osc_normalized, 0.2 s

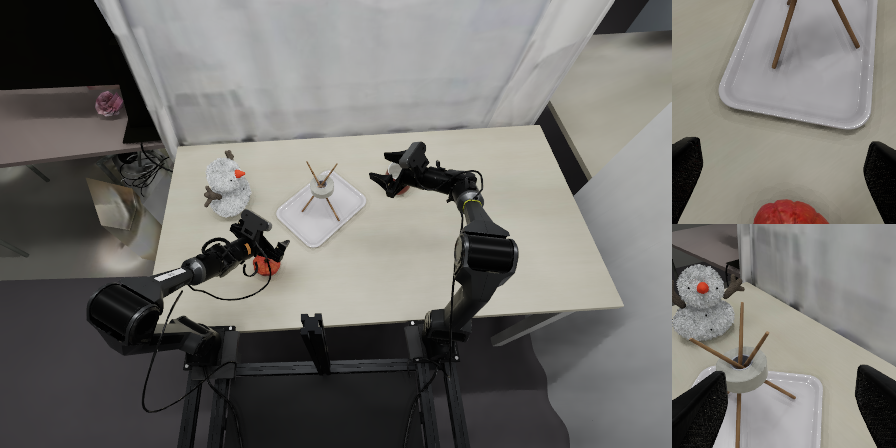R 409 -178 260, 56 78 -29, 81 -59 -2, 75. L 281 136 133, 64 -39 -66, -57 -82 -7, 99. Camera -187 -41 1041, 48 -1 -88, -4 -100 -1

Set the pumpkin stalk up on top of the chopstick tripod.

[0.000, 0.000, 0.000, 0.000, 0.000, 0.000, -0.53, -0.061, 0.040, -0.008, 0.003, 0.048, 0.038, -1.00]
